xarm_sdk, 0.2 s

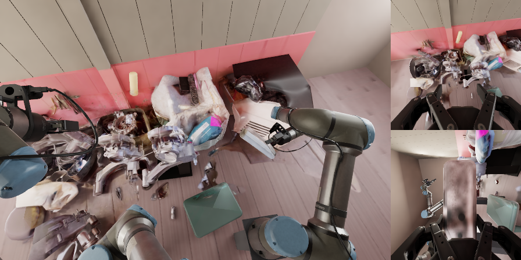R 431 -453 446, -31 95 10, -2 10 -99, 78. L 375 360 897, 49 0 -87, -1 -100 0, 87. Camera 15 -6 1387, 52 -7 -85, -14 -99 0
right.set_servo_cartesian([430.8, -453.0, 446.1, -84.2, -0.6, 18.0])
right.set_gripper_position(761)
left.set_servo_cartesian([374.7, 360.0, 896.6, -179.7, -29.4, -0.8])
left.set_gripper_position(847)

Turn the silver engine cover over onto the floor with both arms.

right.set_servo_cartesian([430.7, -452.9, 446.2, -84.2, -0.6, 18.1])
right.set_gripper_position(368)
left.set_servo_cartesian([388.0, 359.5, 880.9, -180.3, -28.0, -0.2])
